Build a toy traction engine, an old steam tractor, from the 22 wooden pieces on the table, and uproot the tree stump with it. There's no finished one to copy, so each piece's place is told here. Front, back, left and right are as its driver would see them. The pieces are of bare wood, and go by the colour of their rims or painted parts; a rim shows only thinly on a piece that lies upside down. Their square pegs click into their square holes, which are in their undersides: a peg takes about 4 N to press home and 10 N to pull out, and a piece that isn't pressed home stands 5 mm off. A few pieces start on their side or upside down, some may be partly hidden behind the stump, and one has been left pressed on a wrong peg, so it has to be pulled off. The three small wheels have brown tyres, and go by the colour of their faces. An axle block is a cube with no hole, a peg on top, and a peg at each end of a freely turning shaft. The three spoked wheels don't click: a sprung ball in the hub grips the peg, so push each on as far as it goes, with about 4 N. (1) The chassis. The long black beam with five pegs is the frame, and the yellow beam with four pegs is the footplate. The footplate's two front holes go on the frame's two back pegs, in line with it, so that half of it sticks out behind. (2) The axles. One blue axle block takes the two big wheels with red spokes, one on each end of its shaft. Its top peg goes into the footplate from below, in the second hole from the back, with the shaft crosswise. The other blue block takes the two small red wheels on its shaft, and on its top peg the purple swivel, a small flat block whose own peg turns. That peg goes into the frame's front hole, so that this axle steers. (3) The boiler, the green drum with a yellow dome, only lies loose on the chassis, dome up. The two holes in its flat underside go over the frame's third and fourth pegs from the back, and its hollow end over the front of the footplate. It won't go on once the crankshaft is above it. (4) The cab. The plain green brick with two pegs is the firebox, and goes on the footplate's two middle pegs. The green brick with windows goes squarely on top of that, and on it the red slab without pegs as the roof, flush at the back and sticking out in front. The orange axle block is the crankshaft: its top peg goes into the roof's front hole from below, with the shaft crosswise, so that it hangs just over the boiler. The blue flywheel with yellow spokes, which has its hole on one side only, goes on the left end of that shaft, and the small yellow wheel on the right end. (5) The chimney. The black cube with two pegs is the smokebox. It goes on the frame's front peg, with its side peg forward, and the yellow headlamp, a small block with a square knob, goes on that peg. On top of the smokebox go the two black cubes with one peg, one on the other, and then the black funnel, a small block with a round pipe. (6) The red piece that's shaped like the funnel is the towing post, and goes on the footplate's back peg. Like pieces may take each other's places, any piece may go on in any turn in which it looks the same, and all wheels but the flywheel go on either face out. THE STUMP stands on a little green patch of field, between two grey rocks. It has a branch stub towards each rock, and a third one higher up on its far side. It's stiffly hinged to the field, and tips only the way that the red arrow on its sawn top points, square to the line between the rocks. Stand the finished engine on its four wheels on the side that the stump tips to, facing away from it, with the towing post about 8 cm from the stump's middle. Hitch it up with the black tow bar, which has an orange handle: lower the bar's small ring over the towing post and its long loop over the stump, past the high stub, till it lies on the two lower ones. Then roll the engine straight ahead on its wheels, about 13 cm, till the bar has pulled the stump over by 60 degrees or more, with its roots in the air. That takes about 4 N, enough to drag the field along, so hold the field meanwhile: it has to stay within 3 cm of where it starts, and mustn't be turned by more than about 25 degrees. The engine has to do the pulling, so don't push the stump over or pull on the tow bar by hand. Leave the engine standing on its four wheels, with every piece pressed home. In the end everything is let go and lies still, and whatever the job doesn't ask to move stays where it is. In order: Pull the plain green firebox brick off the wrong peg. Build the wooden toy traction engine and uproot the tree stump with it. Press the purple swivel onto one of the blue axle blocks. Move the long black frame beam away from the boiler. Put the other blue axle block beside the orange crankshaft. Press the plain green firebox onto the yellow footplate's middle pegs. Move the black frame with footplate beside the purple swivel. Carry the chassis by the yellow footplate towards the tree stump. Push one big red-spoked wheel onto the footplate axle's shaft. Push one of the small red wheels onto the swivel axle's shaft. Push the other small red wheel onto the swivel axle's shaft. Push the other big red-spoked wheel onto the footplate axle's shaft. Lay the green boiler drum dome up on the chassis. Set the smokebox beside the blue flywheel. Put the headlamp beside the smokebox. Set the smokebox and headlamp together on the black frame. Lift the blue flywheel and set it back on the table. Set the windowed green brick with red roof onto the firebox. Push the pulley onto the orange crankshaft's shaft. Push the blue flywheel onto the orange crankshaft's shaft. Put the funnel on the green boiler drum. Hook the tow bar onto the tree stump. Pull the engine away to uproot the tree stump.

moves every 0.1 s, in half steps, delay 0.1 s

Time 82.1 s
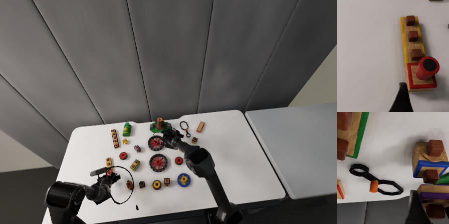C549 R506733403515581557403500526031 L408735335475571566594500535045

R498496504
R498496504
R498498504
hold
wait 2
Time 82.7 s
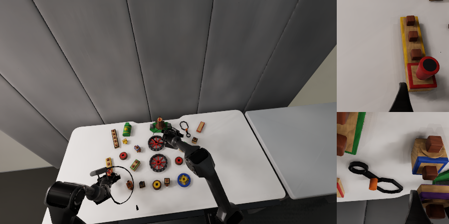C549 R506732404515580558403499526031 L408735335475571566594500535045

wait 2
L502470506504500495500
L505438511507502490500
L521402527510508476500
L536378543510512463500
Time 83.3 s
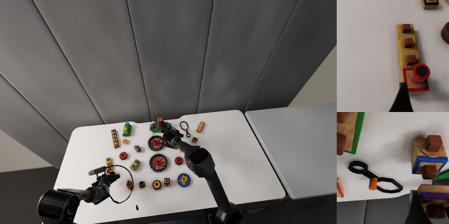C549 R506732404515580558403499526031 L409729336478569569594496534045

L554378555502518452500
L566386558493522446500
L582400564479520443500
L592408564468514444500
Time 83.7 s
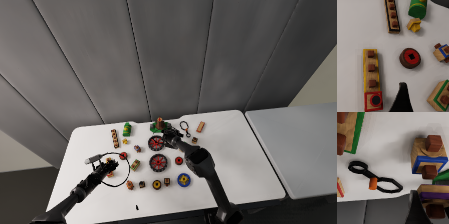C549 R506732404515580558403499526031 L417709346504570571592469525045

L601426573459506446500
L609446580457504443500
L621468591456504435500
L627482596456504431500
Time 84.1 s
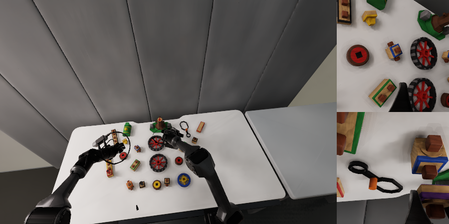C549 R506732404515580558403499526031 L433696359530577556580447530045

L629508597456506428500
L629528597459506429500
L613564586464508435500
L602588577468508442500
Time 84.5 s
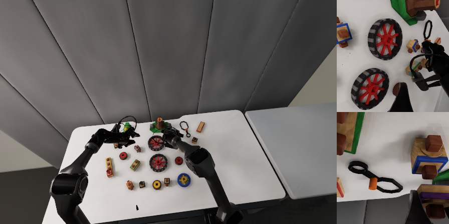C549 R506732404515580558403499526031 L453699377560570538556429543045

L571594555477508457500
L550586536485506472500
L527548517494506485500
L514516510500504493500
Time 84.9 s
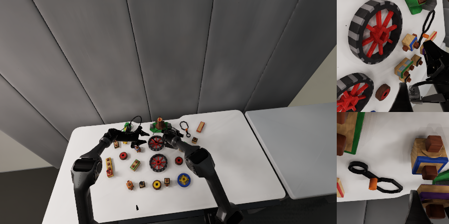C549 R506732404515580558403499526031 L464716385575560527540426554045

L508496504502504496500
L507492503
L506494501
L506494501
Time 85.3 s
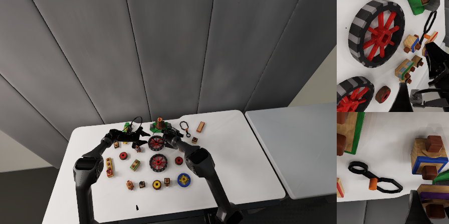C549 R506732404515580558403499526031 L464717386576559527539425554045

L506496501
hold
hold
hold
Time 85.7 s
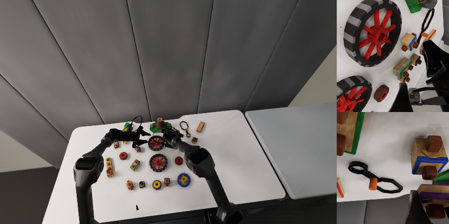C549 R506732404515580558403499526031 L465716386577558527539425553045

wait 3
R506502498499502498490
R510504497496502498490
R508506497
R502508496
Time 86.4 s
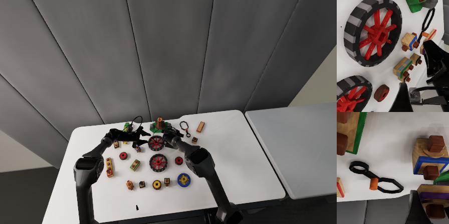C549 R506733404515581557403500526031 L465716386577558526539425553045

R495510493
R493510493
R491510491
R493508493
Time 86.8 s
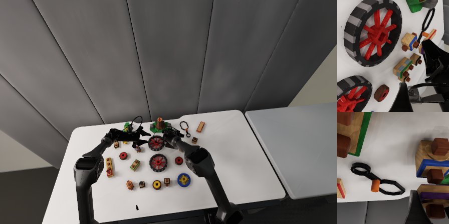C549 R507734404516581557403501526031 L465716386577558526539425553045

R493504493
R494502495
R494502495
R494502495
R494502495
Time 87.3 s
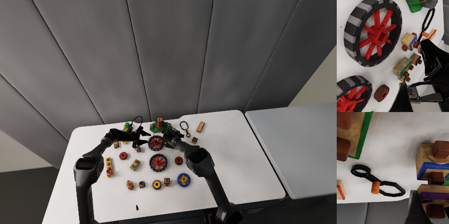C549 R507734404516581556403501526031 L465716386577558526539425553045

R495500496
R498500497
hold
hold
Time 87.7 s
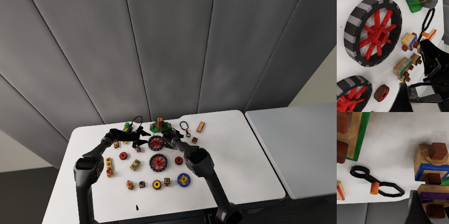C549 R506735404516581556404501527031 L465716386577558526539425553045

hold
R502494499
R504488499498500501490
R506486501
R507484503
R500484503
R496486501
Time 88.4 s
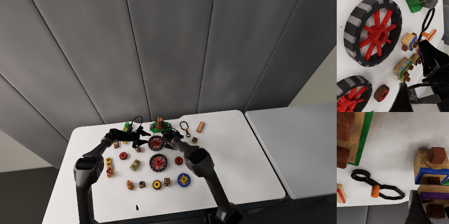C549 R506735403516582555404501527031 L465716386577558526539425553045

R493488500
R494492502
R494494502
R494494502504498502490
R494496502
R495498503
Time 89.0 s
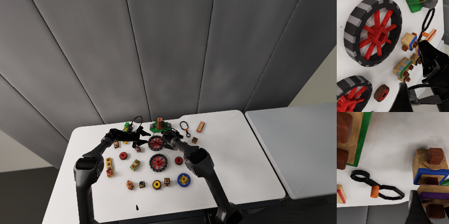C549 R506735403516582555404500528031 L465716386577558526539425553045

hold
hold
hold
hold
hold
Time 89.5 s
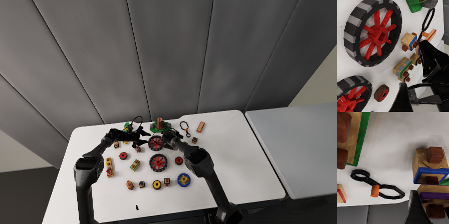C549 R506735403516582555404500528031 L465716386577558526539425553045

hold
R498500501
hold
R500500500
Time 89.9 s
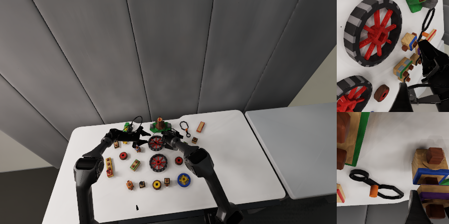C549 R506735403516581556404500527031 L465716386577558526539425553045

hold
R500502500
hold
R500502500
hold
R500504500
R500506500
R500506500497500500490
R500508500
R502508499
R502508499
R500508500
R500508500
R501506502
R501506502
R502506499
